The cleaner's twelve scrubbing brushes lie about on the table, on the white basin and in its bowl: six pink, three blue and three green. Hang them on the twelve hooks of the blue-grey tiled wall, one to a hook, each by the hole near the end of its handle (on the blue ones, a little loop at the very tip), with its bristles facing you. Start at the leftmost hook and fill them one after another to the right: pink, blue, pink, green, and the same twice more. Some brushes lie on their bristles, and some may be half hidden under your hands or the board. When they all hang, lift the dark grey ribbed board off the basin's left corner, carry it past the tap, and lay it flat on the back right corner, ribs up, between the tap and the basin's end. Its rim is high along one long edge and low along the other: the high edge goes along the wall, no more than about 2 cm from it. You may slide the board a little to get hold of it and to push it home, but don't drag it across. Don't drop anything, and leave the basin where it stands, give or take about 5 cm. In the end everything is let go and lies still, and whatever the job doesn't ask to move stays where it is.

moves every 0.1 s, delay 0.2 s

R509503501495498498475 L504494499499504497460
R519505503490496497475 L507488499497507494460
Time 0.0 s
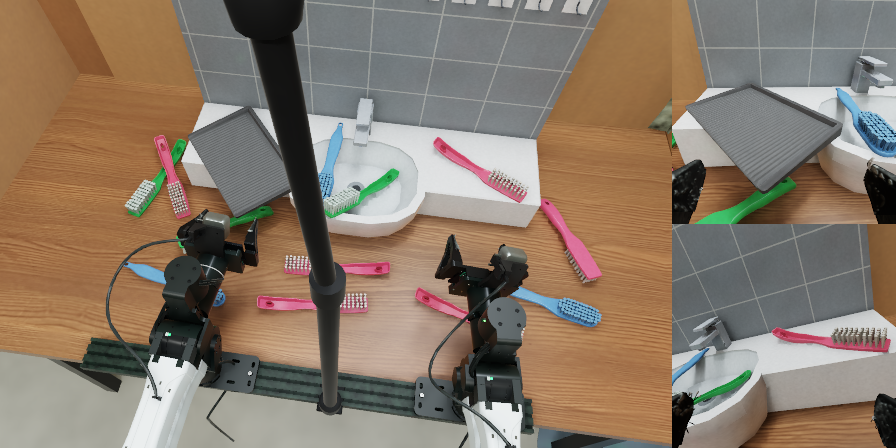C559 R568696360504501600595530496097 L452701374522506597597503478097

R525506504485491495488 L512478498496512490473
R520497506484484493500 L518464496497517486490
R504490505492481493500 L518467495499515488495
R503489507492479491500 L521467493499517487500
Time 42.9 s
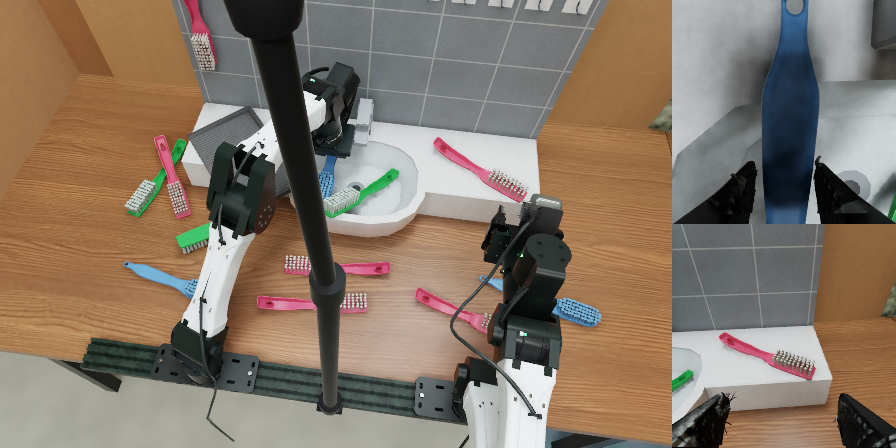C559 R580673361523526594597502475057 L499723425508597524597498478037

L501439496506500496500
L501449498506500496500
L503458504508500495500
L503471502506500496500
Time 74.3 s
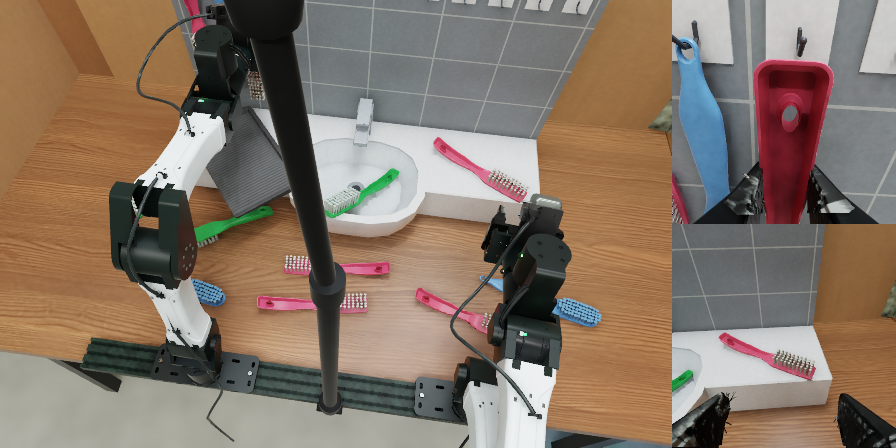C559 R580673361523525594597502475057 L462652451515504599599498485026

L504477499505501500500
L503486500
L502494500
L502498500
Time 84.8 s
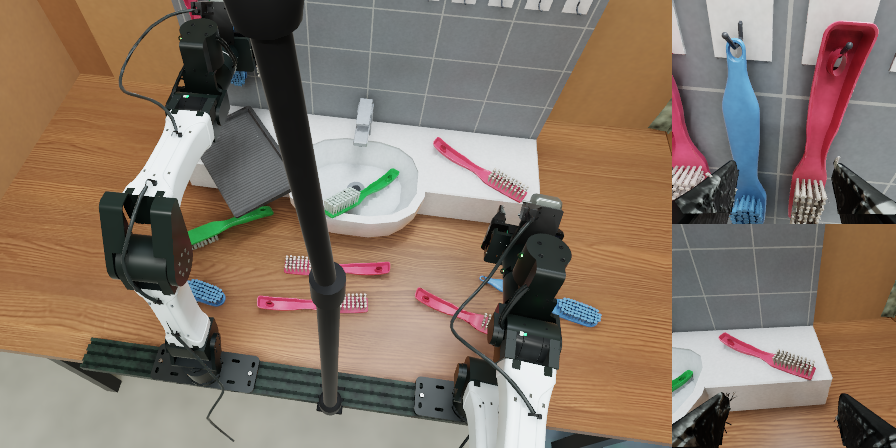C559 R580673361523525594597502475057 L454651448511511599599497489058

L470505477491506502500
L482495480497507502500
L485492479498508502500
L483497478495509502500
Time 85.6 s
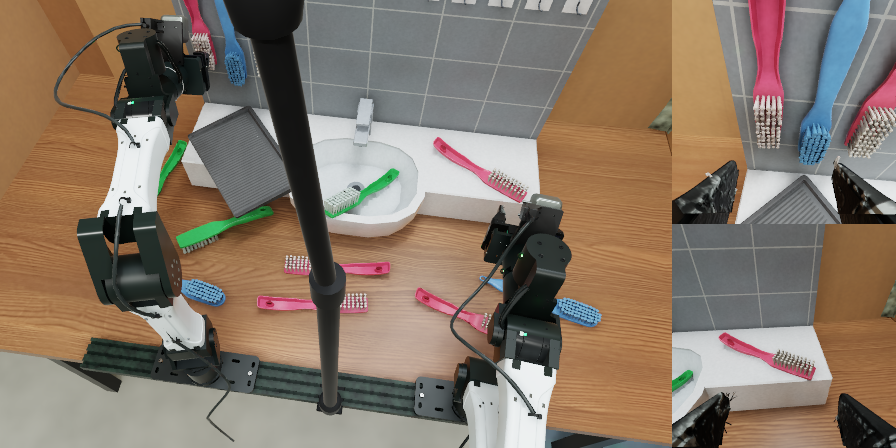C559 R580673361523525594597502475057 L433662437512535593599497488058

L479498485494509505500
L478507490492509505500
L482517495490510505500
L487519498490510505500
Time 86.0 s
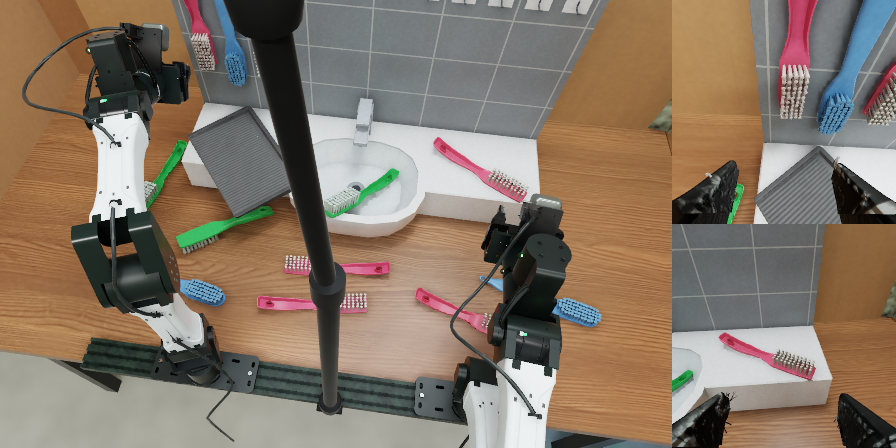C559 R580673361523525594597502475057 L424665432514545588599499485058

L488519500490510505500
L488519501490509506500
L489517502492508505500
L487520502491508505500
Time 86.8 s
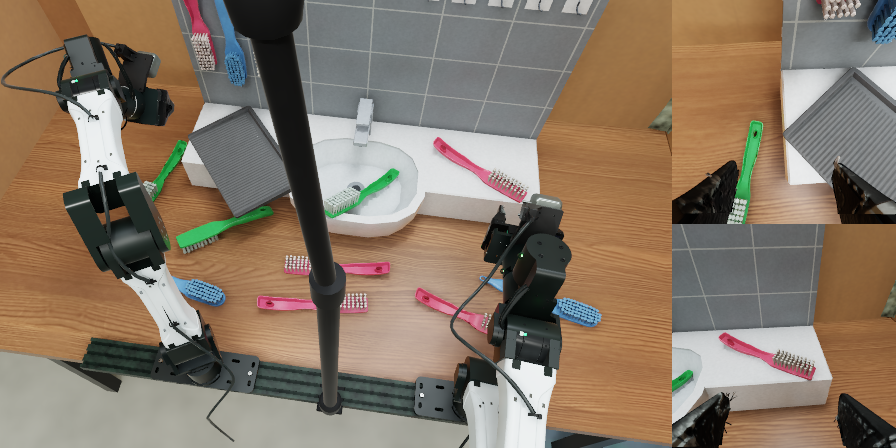C559 R580673361523525594597502475057 L411686429518574565597499475058

L481522503490506507500
L480525502489505507500
L479527502488505507500
L480524502489505506500
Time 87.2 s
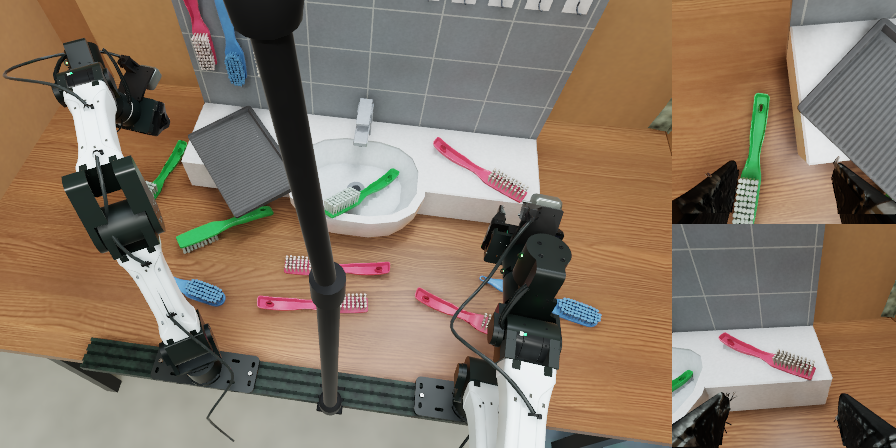C559 R580673361523525594597502475057 L406697428518584551595498470058

L480528503489505506500
L480530503489505506500
L481531503489504506500
L486534505491504505500
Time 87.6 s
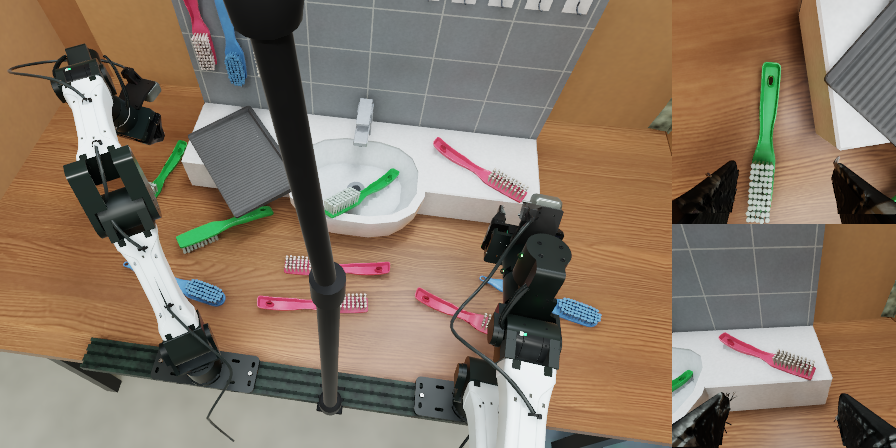C559 R580673361523525594597502475057 L400707428515592536594498466058

L491533507495503504500
L495529507497502503500
L497525507498502502500
L501521502496501501500
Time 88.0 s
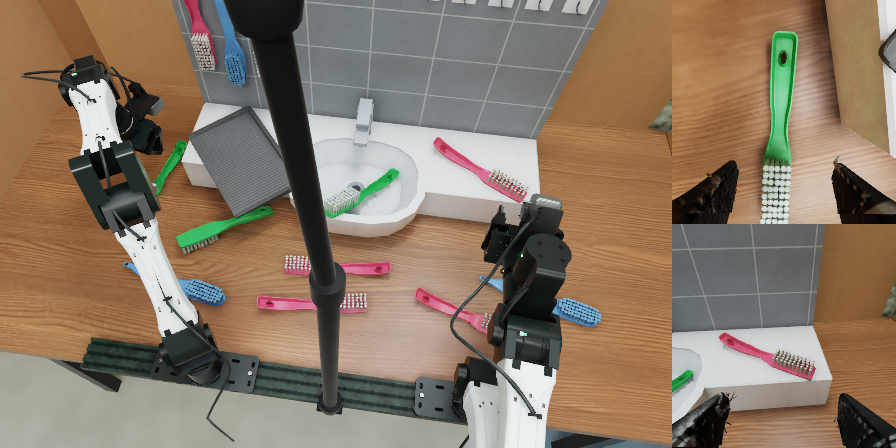C559 R580673361523525594597502475057 L395719429512596526593499463058

L504522502497501500500
L506519504
L507517503
L508516502
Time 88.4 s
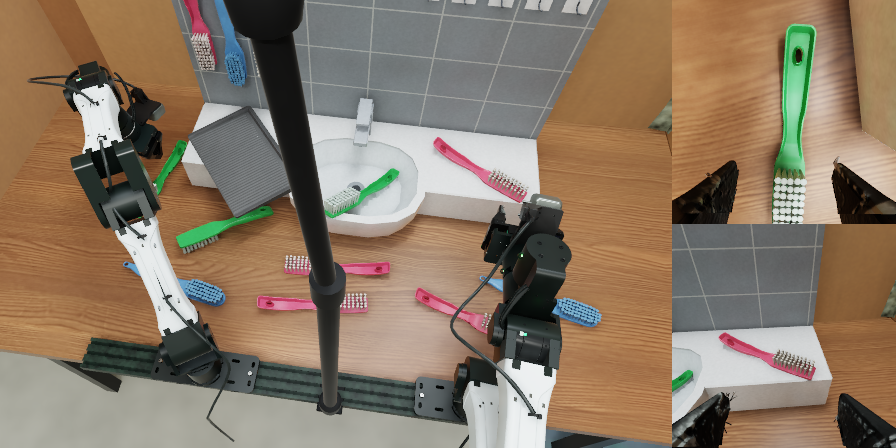C559 R580673361523525594597502475057 L393724430509596525593501463058

L509516502498501498500
L509517502498501498500
L510517503498501498500
L510516503498501498500
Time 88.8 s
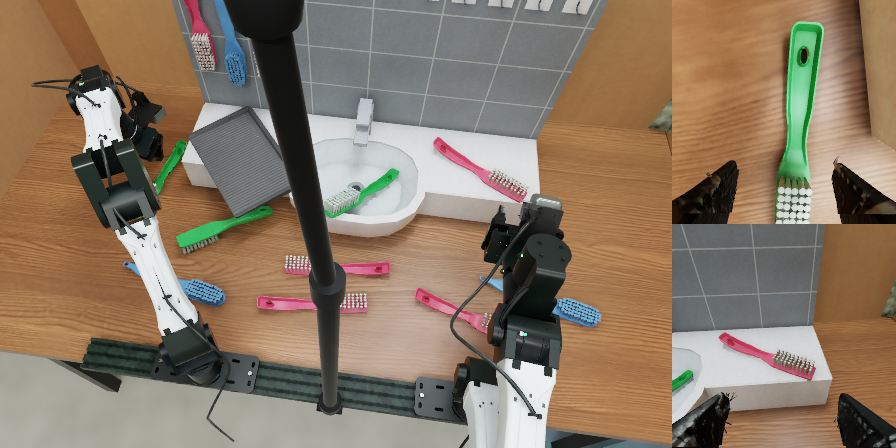C559 R580673361523525594597502475057 L393727431509596525593501463058

L510513502
L509510501
L509508501
L509508501
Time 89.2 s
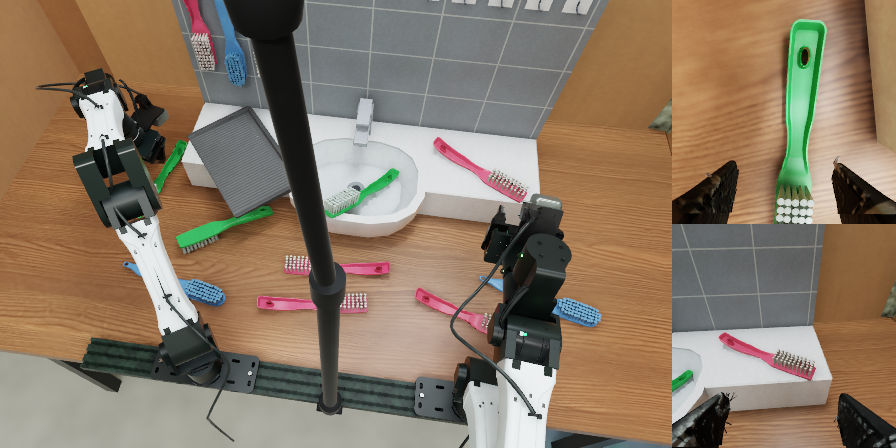C559 R580673361523525594597502475057 L393730431509597524593501462058

L509508501
L509508501
L508506501
L505503501
L502501500
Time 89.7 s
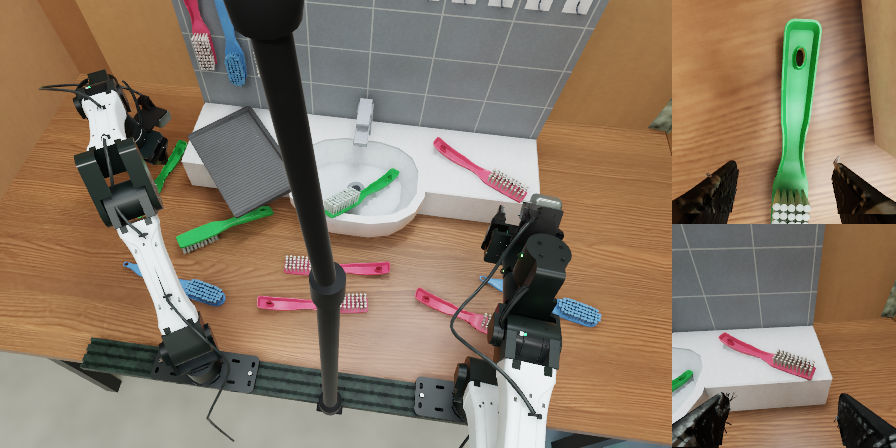C559 R580673361523525594597502475057 L394731432510597523592500462058

hold
hold
hold
hold
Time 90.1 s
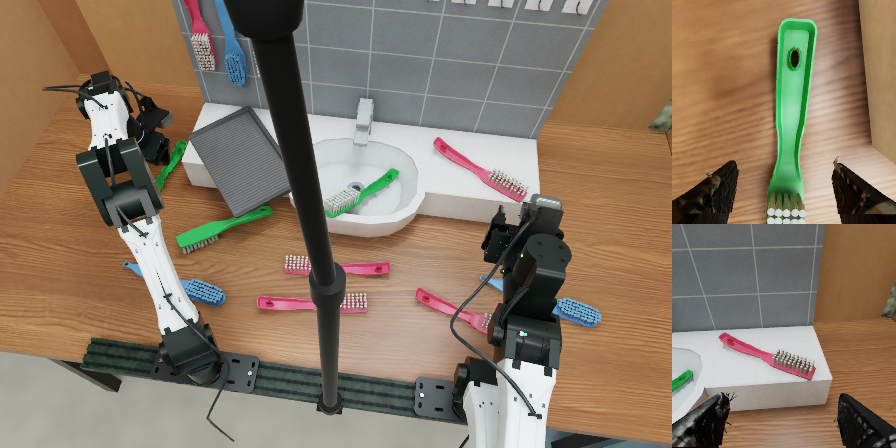C559 R580673361523525594597502475057 L395732431510597523593499462058

L504510504501501499500
L506519507502502498500
L509524507501502498500
L510521504499502498500
L508517504
L506512504
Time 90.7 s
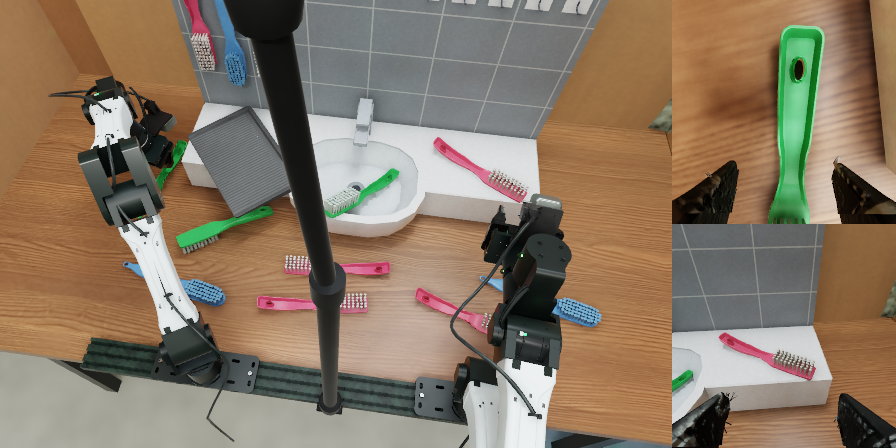C559 R580673361523525594597502475057 L396738434511596525592500461058

L504511504
L504510503
L504510502
L504510502
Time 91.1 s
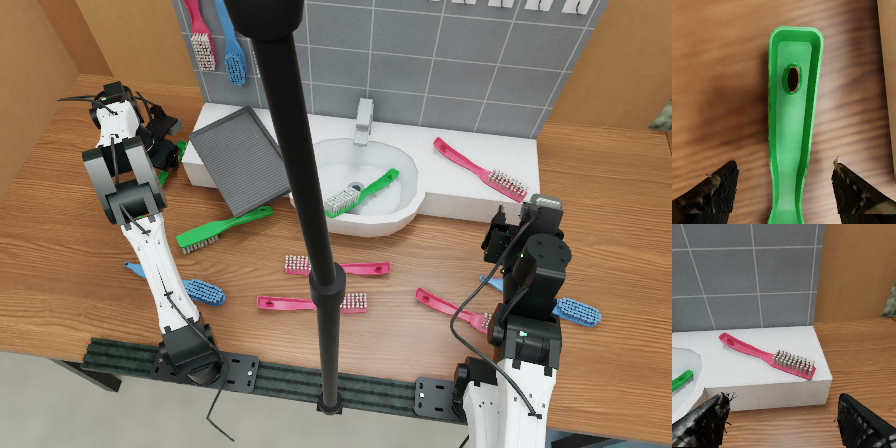C559 R580673361523525594597502475057 L397742435511596524592499461058

L504510502
L504509502
L503506501
L503503500
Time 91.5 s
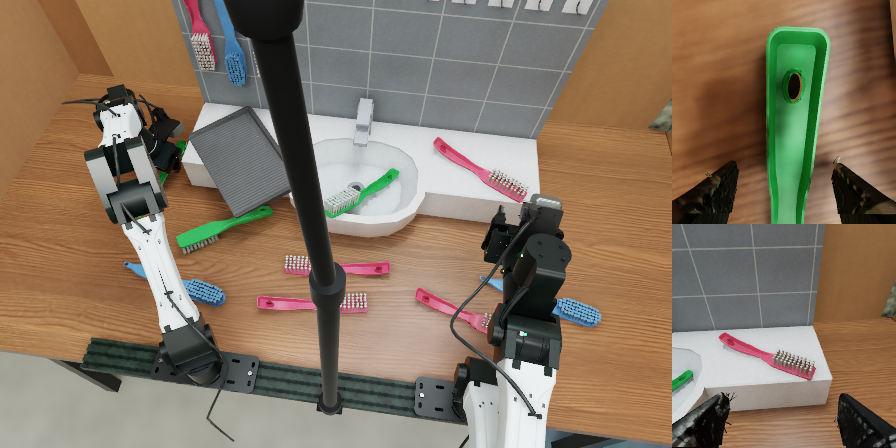C559 R580673361523525594597502475057 L397745436511596524592499461058

L502502500500501499495
L502502500500501499495
L503502500500501499492
L502501500500501499492
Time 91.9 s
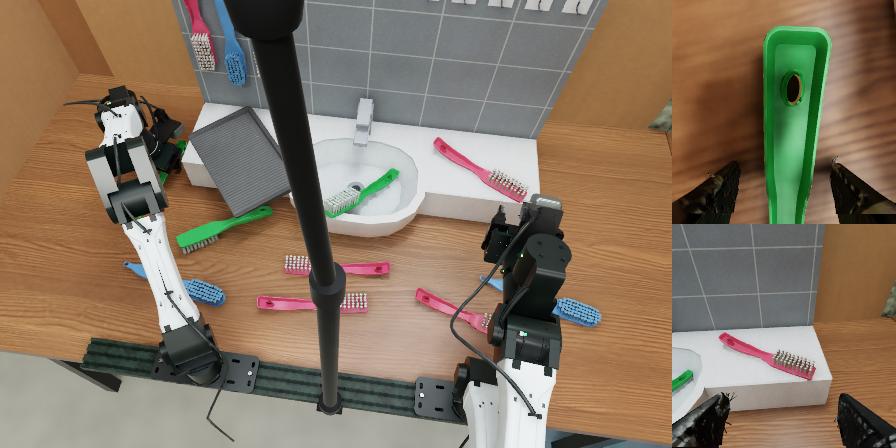C559 R580673361523525594597502475057 L398746436511596524592499461055

L502502500500501499492
L502501499500501499492
L502501499500501500492
L502501499499500500492
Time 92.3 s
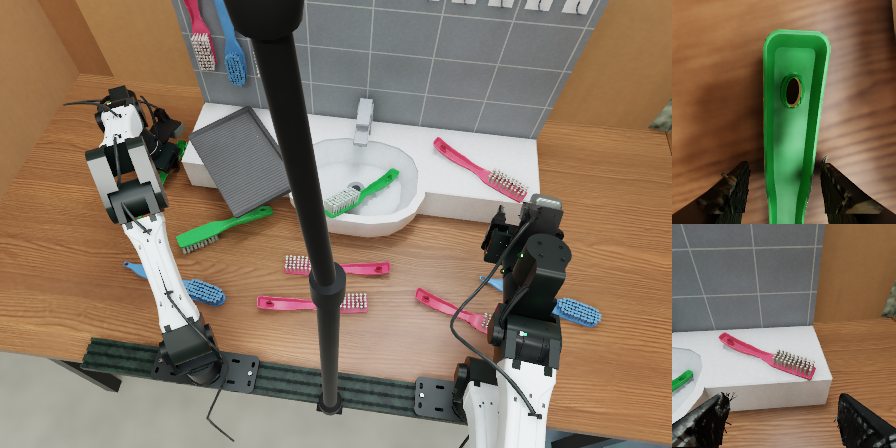C559 R580673361523525594597502475057 L398746436512596525592499461043

L502502498499500499492
L502501498499500499492
L501501498499500500492
L501501498499500500492
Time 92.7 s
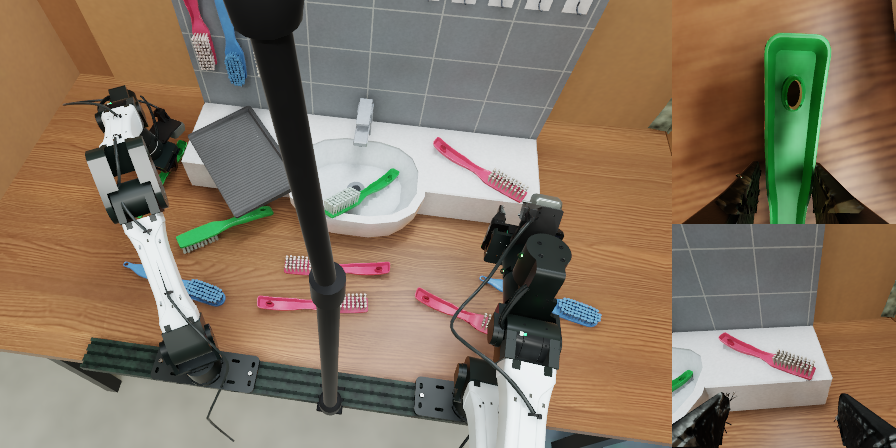C559 R580673361523525594597502475057 L398746437512596525592499460031

L501501498499500500492
L501501498499500500492
L501501498499500500495
L500501499499500500506
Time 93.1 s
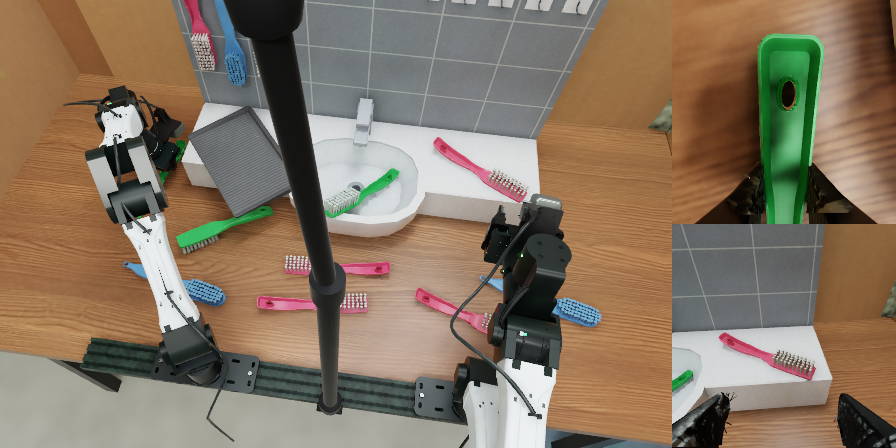C559 R580673361523525594597502475057 L398746437512596525592499460026

hold
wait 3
L498487496
L497472492
L495450490502500500500
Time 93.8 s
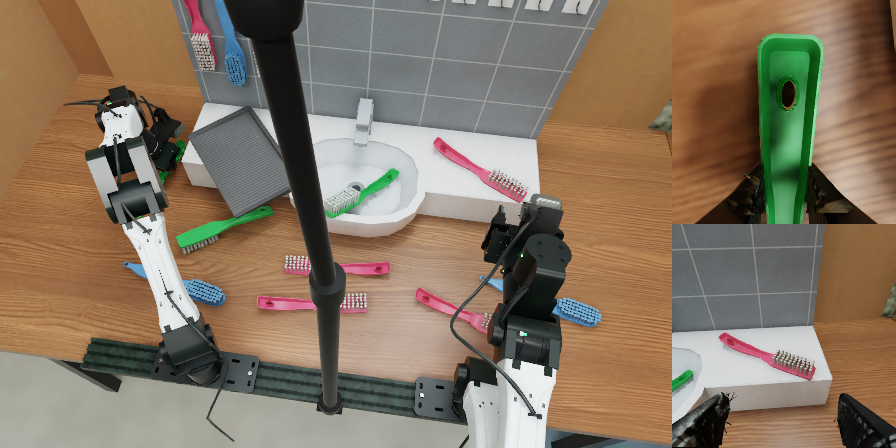C559 R580673361523525594597502475057 L398746436512596525592498460026

L492428492507500501500
L489429505512500504500
L493414512521499504500
L492428513519498504500
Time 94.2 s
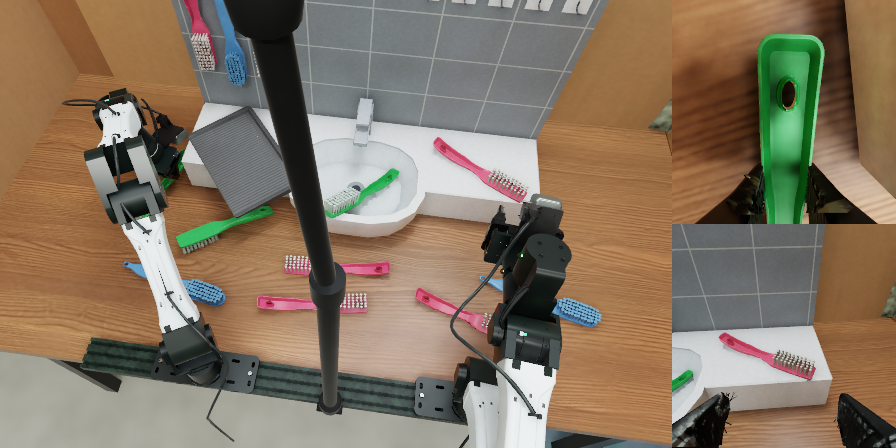C559 R580673361523525594597502475057 L402742428518598513591489460026

L500422507520497501500
L513422506523496499500
L525417506527495496500
L518430506522495497500
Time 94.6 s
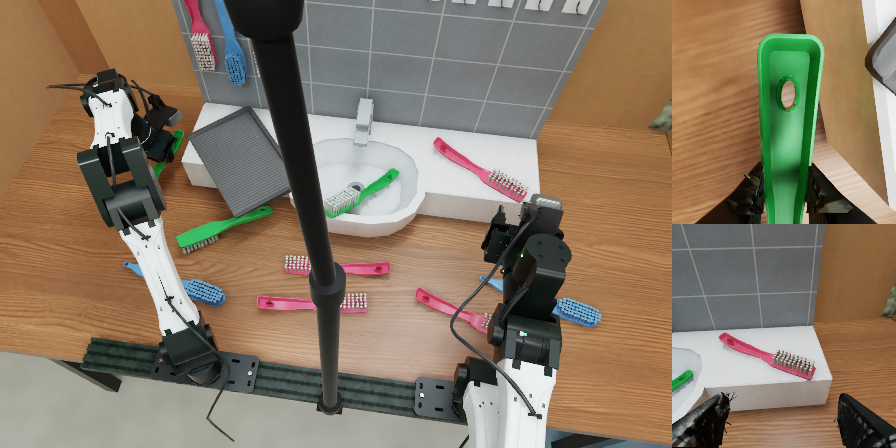C559 R580673361523525594597502475057 L403726429517595525591495459026

L527430506523496495500
L533433507525495494500
L541427504528495493500
L530435503522496494500
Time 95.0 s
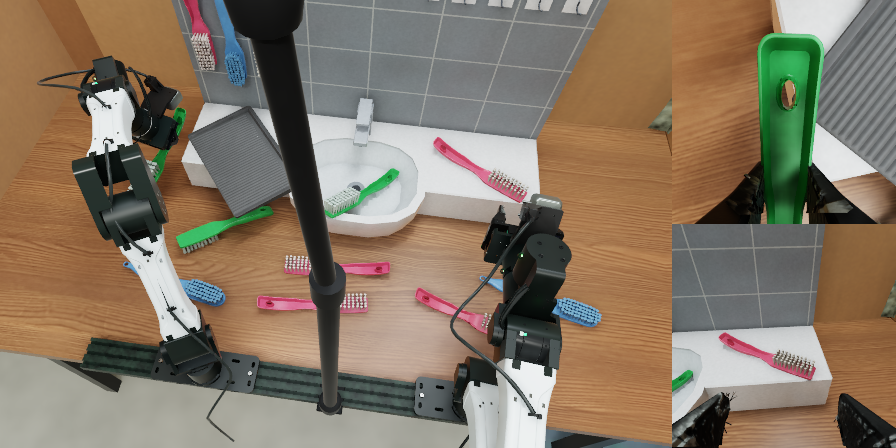C559 R580673361523525594597502475057 L411712430519588544592499462026

L530433502522495493500
L532436503524495493500
L539433501527494492500
L544428499528495491500
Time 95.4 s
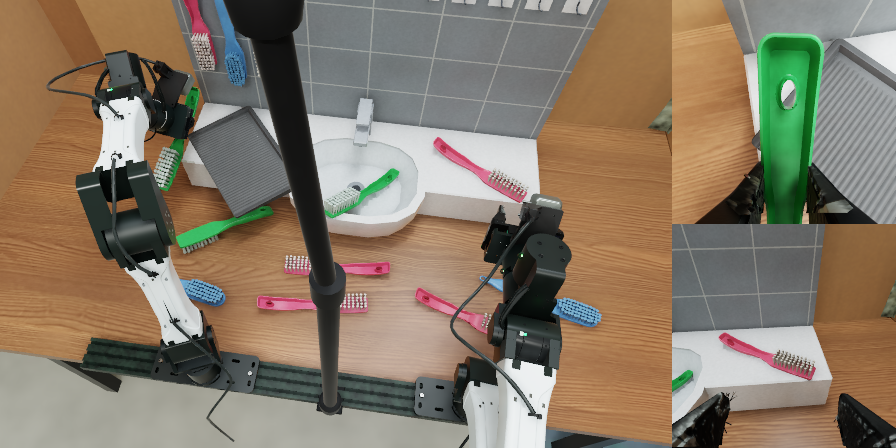C559 R580673361523525594597502475057 L423699432522575562593502464026

L543429498528494490500
L540435497527493490500
L537441496526491490500
L534445496526490490500
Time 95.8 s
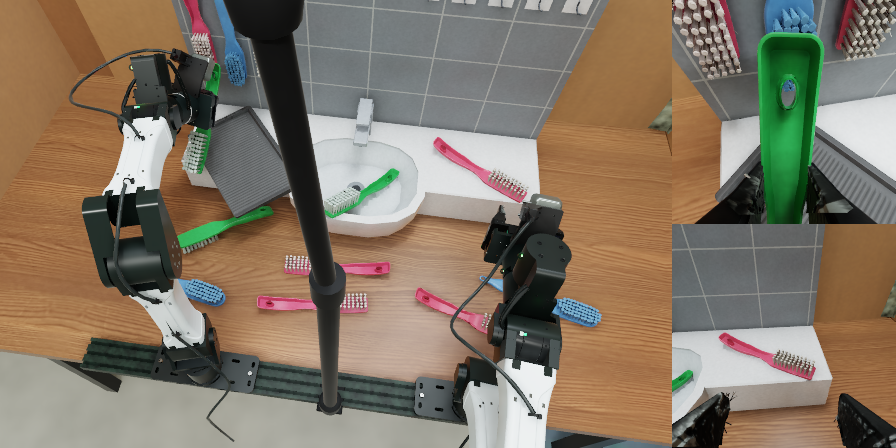C559 R580673361523525594597502475057 L440684435527553580594504465026

L531446496526489490500
L527449496525489490500
L523451496524489490500
L511457496519489492500
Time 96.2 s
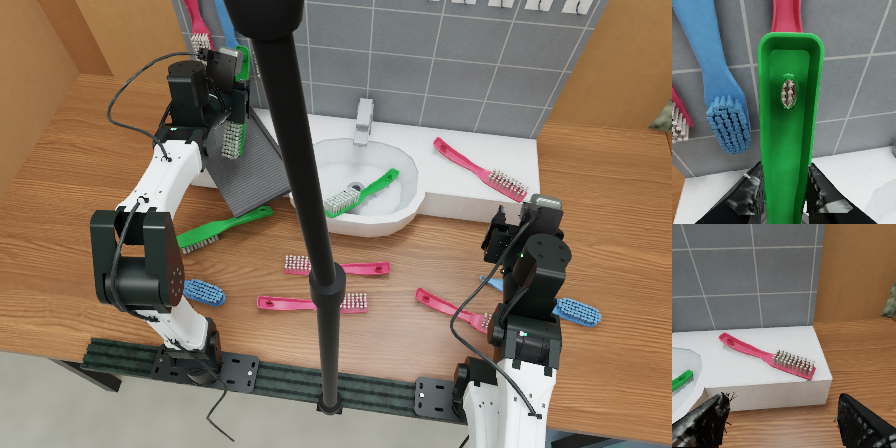C559 R580673361523525594597502475057 L458674436531528591594504467026

L511456496520489492500
L514453497522489491500
L512459497519491492500
L511462508517490492500
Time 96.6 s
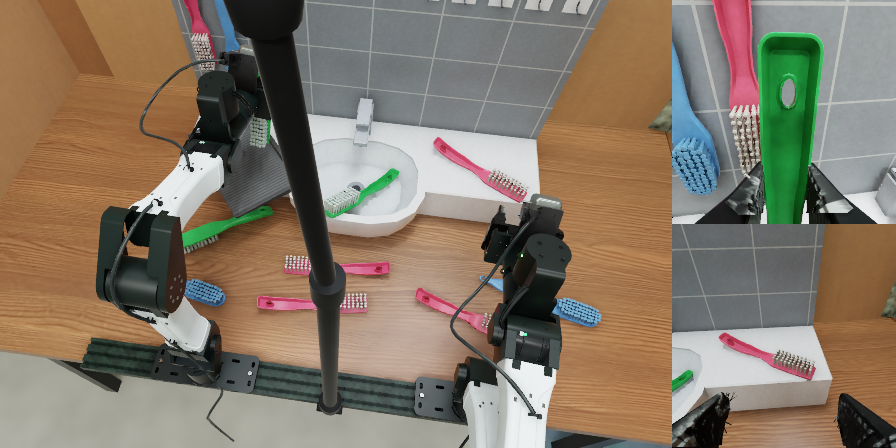C559 R580673361523525594597502475057 L469666436529508595596503471026

L511458519518489492500
L506452528514490493500
L496441530512491494500
L486442518511492495500
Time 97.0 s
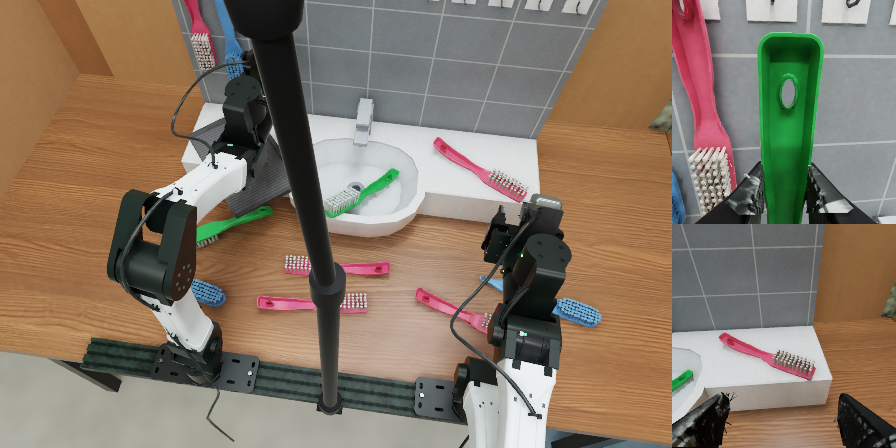C559 R580673361523525594597502475057 L479661440526493596597502474026

L485451506511493496500
L484463500509494496500
L484467500508494497500
L485467499508495497500
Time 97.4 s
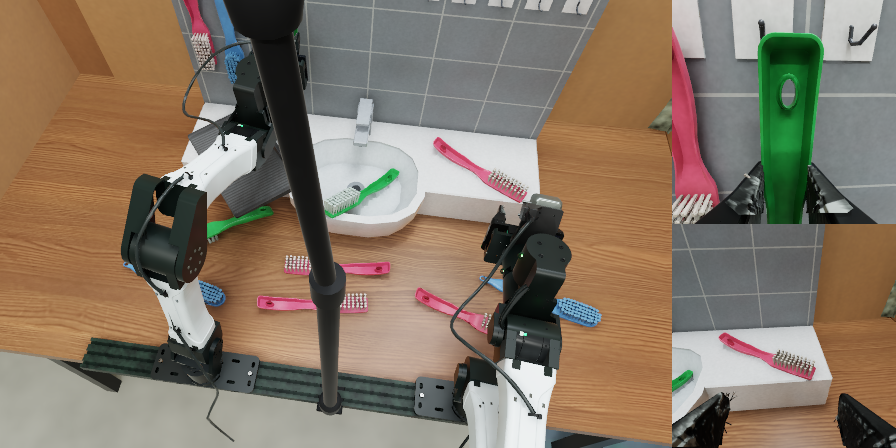C559 R580673361523525594597502475057 L481655446524489597597502477026

L485466499508495497500
L486469501507496497500
L490475503506497497500
L495482505504498498500
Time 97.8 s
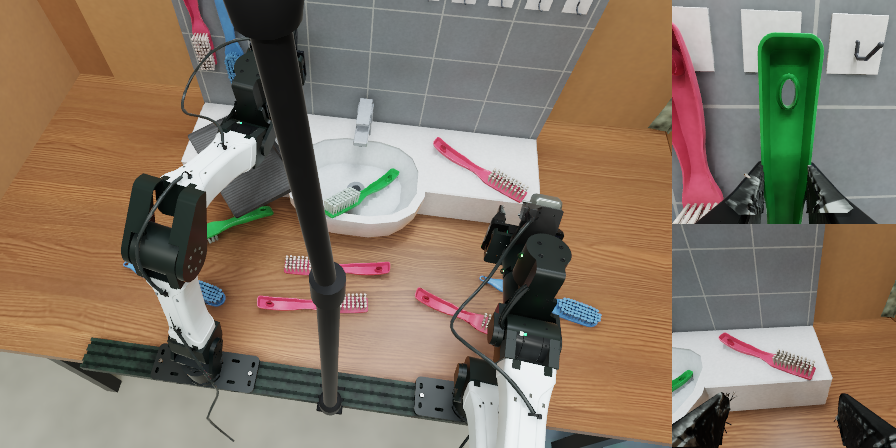C559 R580673361523525594597502475057 L480652447521487597598501479026

L498489504
L498496504
L498500502
L498500502
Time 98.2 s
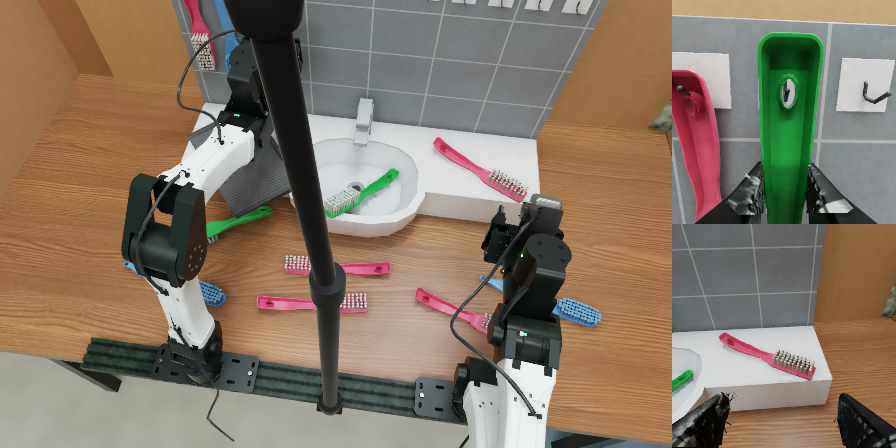C559 R580673361523525594597502475057 L478646448519482597598500481026

L498500502
L498500502
hold
hold
hold
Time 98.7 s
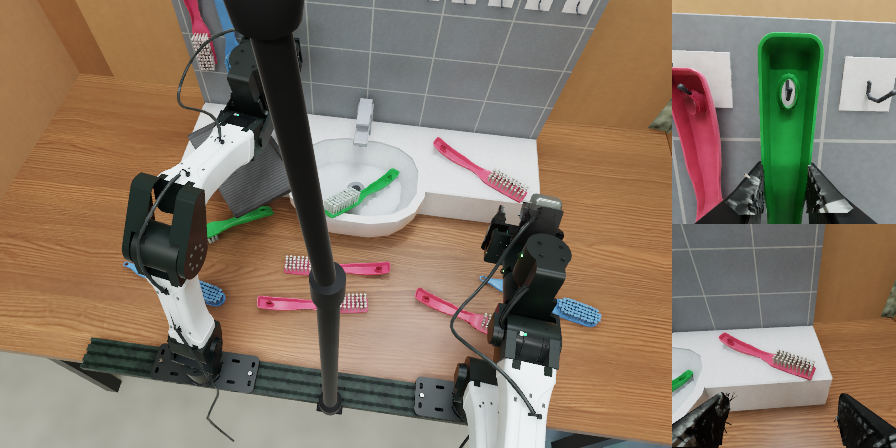C559 R580673361523525594597502475057 L478646449519482597598500481026

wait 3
L501500502
L502500505
L502501506
L503501507
L503501507
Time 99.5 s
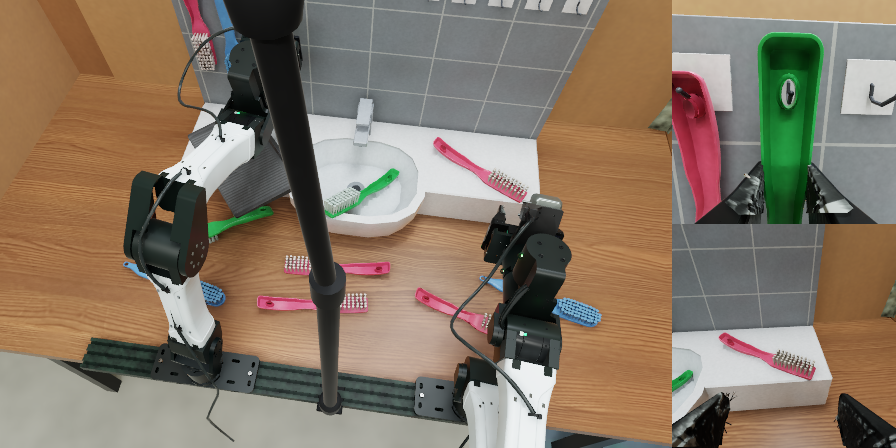C559 R580673361523525594597502475057 L478646450518482597598500481026

L502501506
L502503506
L502505507
L502505506
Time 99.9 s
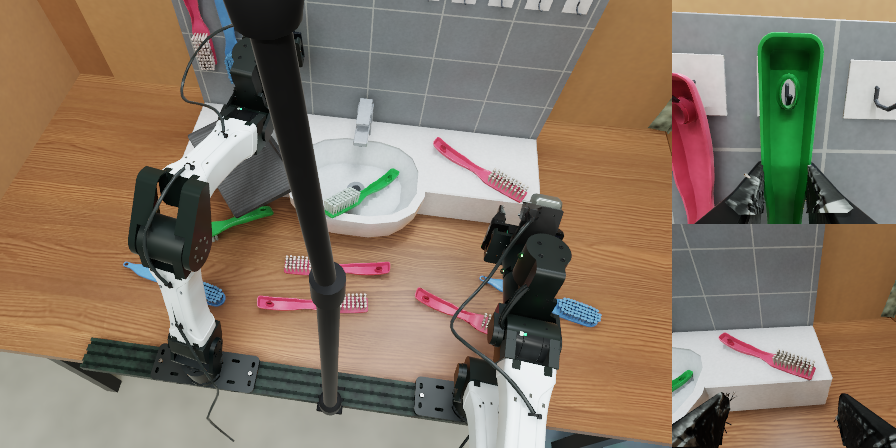C559 R580673361523525594597502475057 L479646452518481596598500481026

L501505506
L501504506
L501503505
L502504506
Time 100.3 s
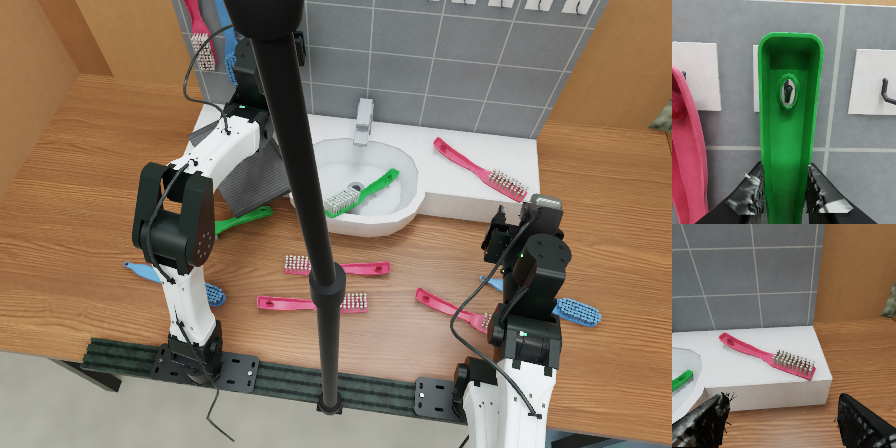C559 R580673361523525594597502475057 L479647454518482597598500481026

L502504506
L501503505
L501502503
hold
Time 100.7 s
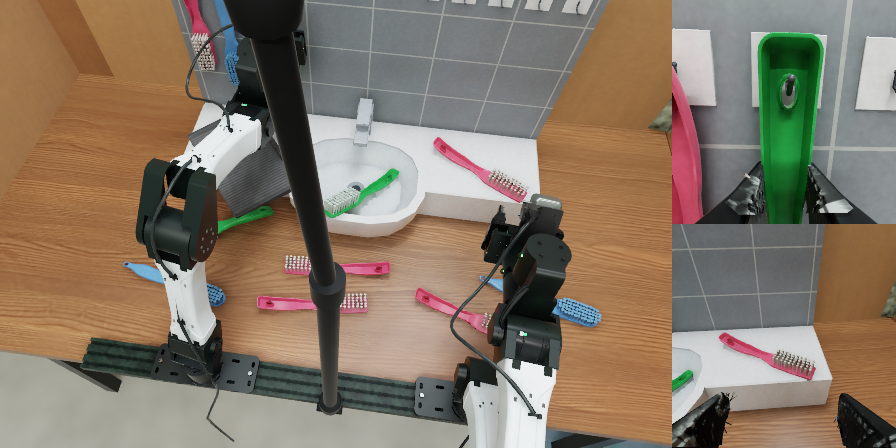C559 R580673361523525594597502475057 L480649456518483597598500482026

hold
hold
hold
hold
hold
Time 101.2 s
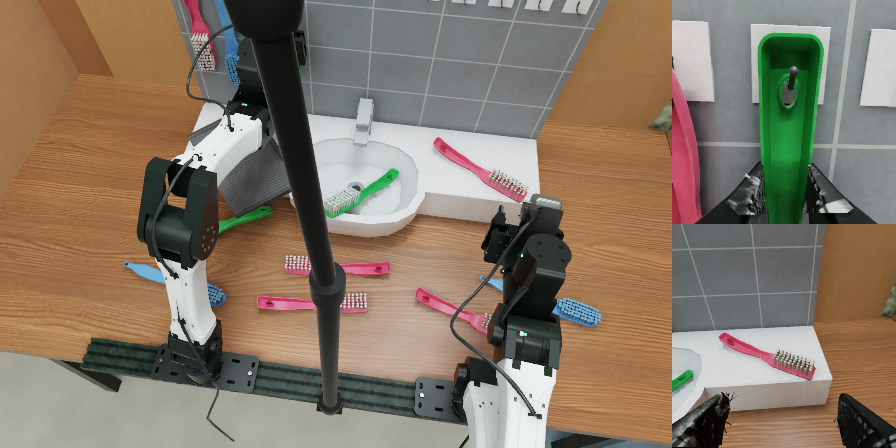C559 R580673361523525594597502475057 L480649457518483597598500482026

hold
hold
L500500500499500500518
L500500500499500500518
L500501500499500500510
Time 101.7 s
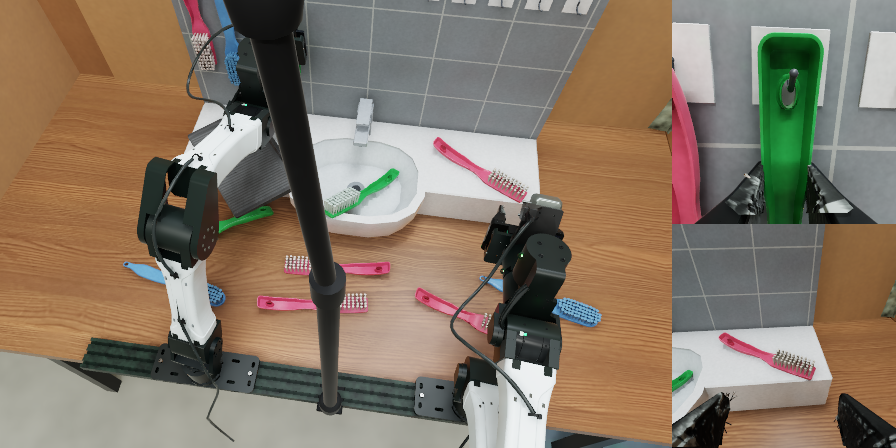C559 R580673361523525594597502475057 L480649457518482597598500482029

L500503500
L500503500
L500503500
hold
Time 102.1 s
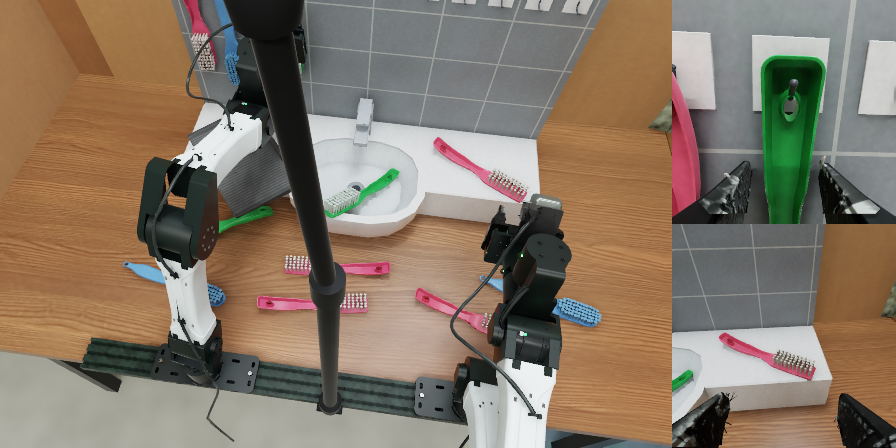C559 R580673361523525594597502475057 L480648457518482597598500482043

hold
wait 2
L498500485
L496500470
L497501456498502503517
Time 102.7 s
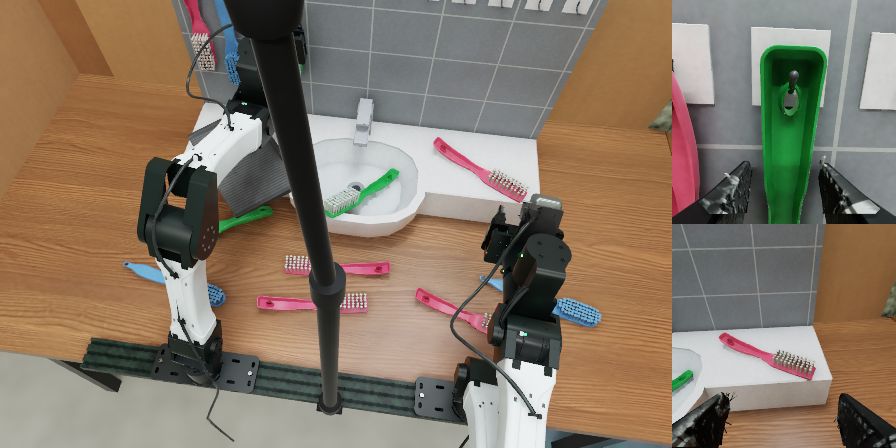C559 R580673361523525594597502475057 L480649457518483597598500482043

L500492449499504505517
L502490447498506507507
L506495462499505506500
L513502463496508509500
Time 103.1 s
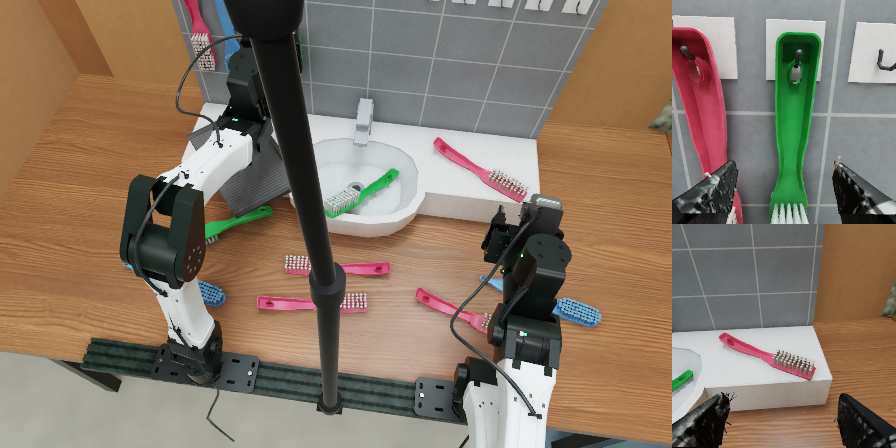C559 R580673361523525594597502475057 L476651446518488598598501482059

L517511461492511513500
L516509462493511513500
L517500458496513513500
L517503454494514514500
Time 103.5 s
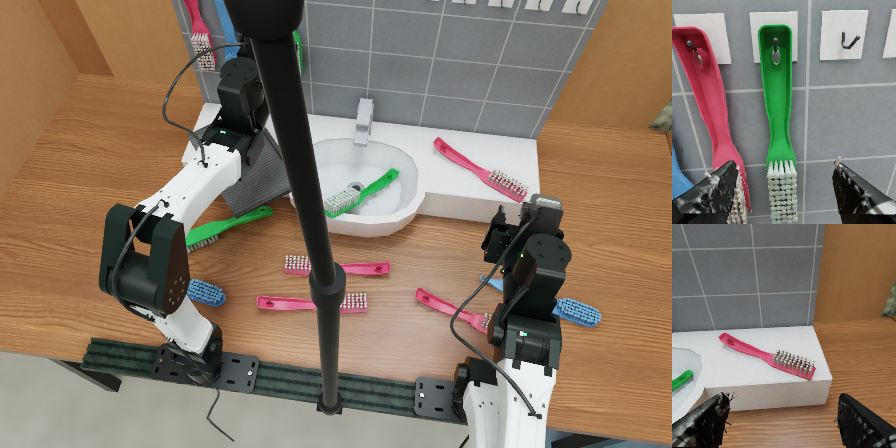C559 R580673361523525594597502475057 L477652435524499597597508476059

L517506460494513512500
L517504459495514512500
L518508456493514514500
L517506461495513512500
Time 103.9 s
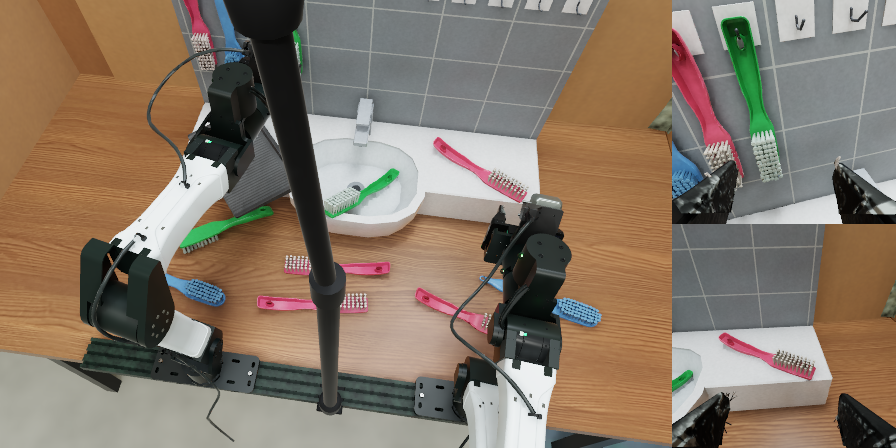C559 R580673361523525594597502475057 L479653423533511594592516466059

L517500460497514512500
L516502458495514513500
L515498464497513511500
L516492464499514510500
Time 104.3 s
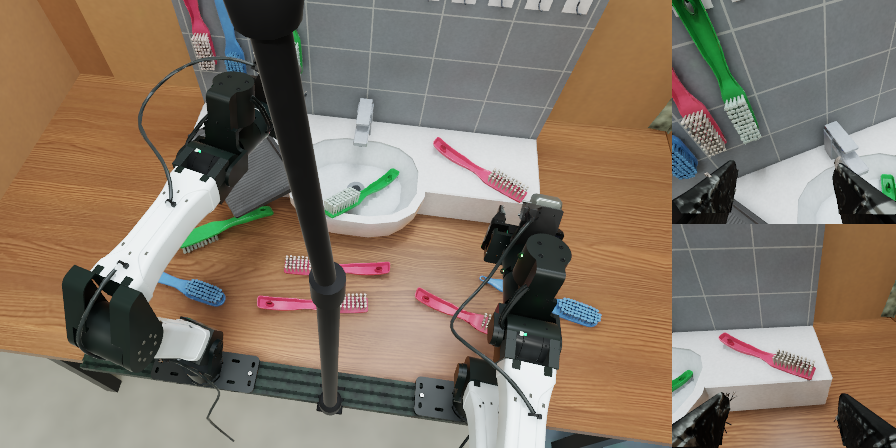C559 R580673361523525594597502475057 L482659411540529587585523453059

L516496461497514512500
L515496469499512509500
L515497470499513509500
L515504466495514512500
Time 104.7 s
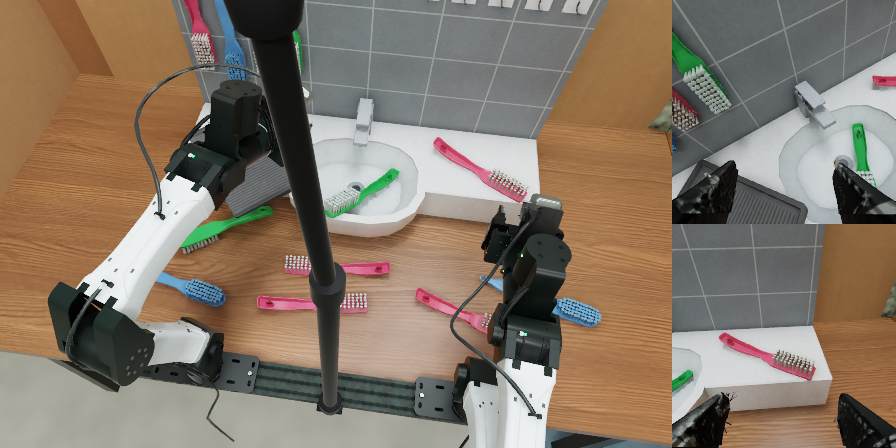C559 R580673361523525594597502475057 L485663399544544578576528441059

L513501473497512509500
L515501475498513509500
L515510472495514511500
L519520469492516514500
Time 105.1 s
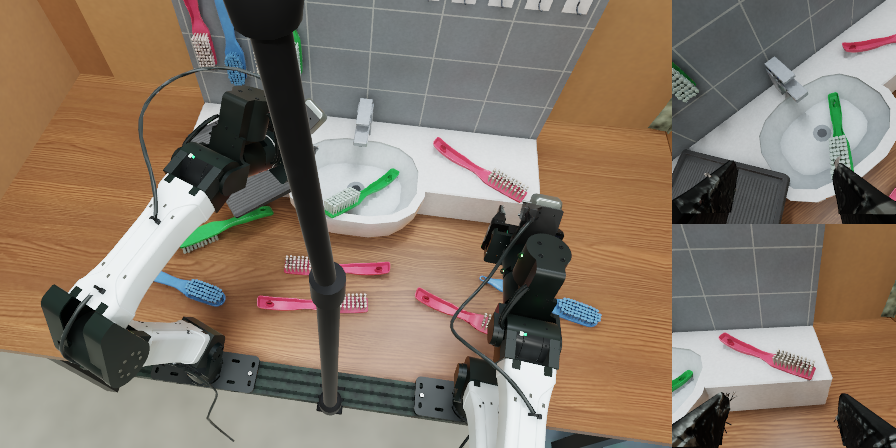C559 R580673361523525594597502475057 L487666390546556569566530431059

L520525472491516515500
L515517483495512510500
L514519486496511510500
L514523483494512512500
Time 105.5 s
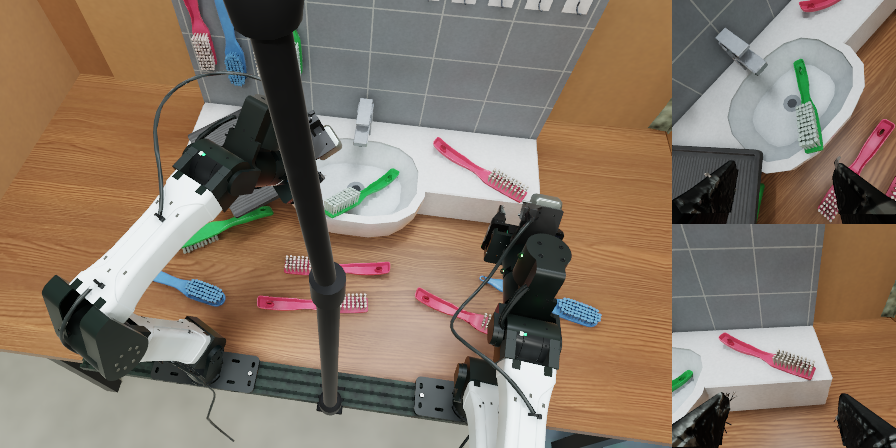C559 R580673361523525594597502475057 L491674380545571554551529419059

L513521486495511511500
L513524489495511511500
L514527488494512512500
L513524489494510510500
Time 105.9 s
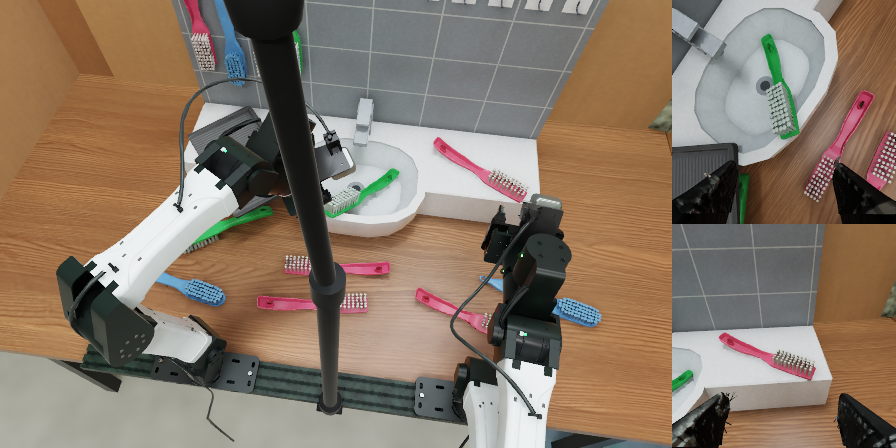C559 R580673361523525594597502475057 L494682376542580543539527412059

L513528491494511511500
L514530491494512511500
L513528491494511510500
L513531490493512511500
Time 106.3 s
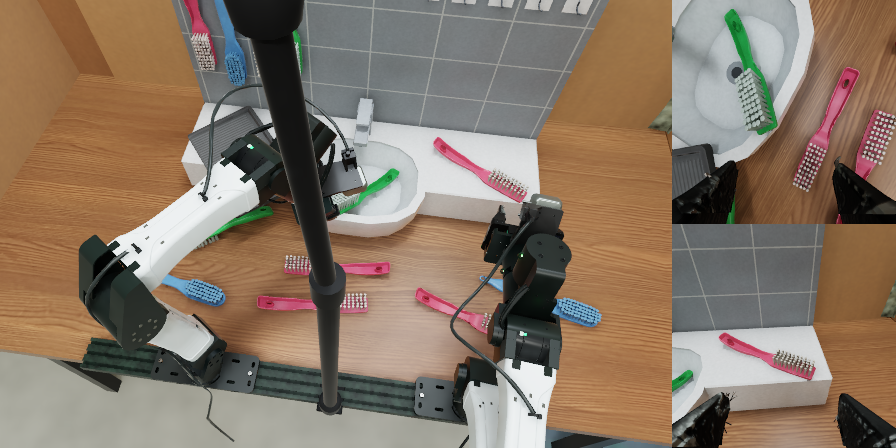C559 R580673361523525594597502475057 L497691372535588531528522406059

L514532489492512512500
L514529491494512511500
L514531491493512511500
L514532490493513511500
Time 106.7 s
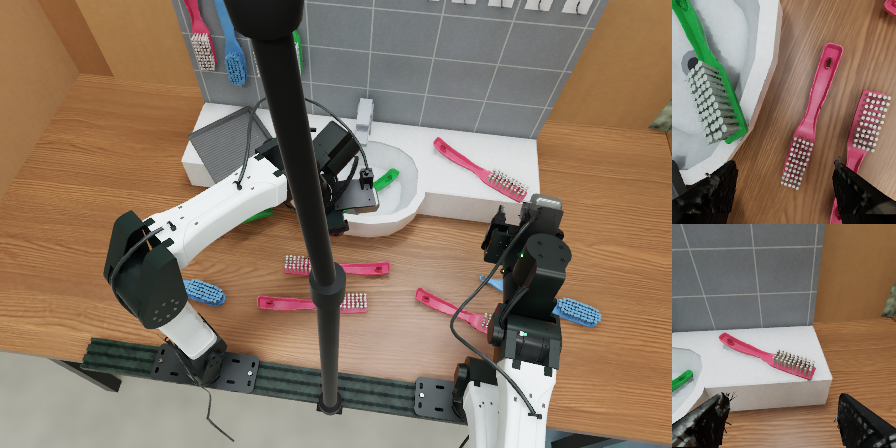C559 R580673361523525594597502475057 L500702370525595518516515402059

L513528491494511510500
L512531491494511510500
L512530493495510508500
L511530494495510507500
